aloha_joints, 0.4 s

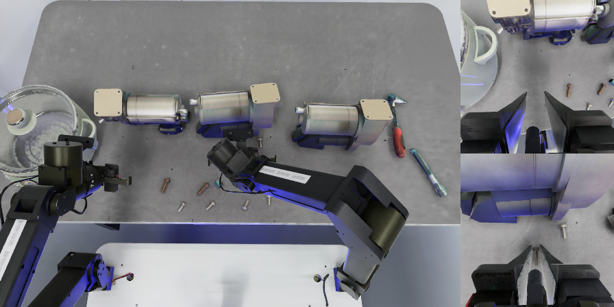R joints 51 107 59 -15 31 42, 324 -45 36, 62 -2 -79, 1 -100 3, 10. L joints -3 52 41 -47 3 1, 235 274 139, 50 -10 -86, -12 -99 4, 29. Camera 9 -13 861, 35 0 -94, 0 -100 0
[-0.051, 0.904, 0.724, -0.824, 0.051, 0.014, 0.33, 0.894, 1.875, 1.034, -0.258, 0.535, 0.729, 0.12]

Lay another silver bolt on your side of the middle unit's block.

[-0.375, 0.787, 0.540, -0.693, -0.083, -0.156, 0.32, 0.788, 1.840, 1.010, -0.239, 0.540, 0.733, 0.00]
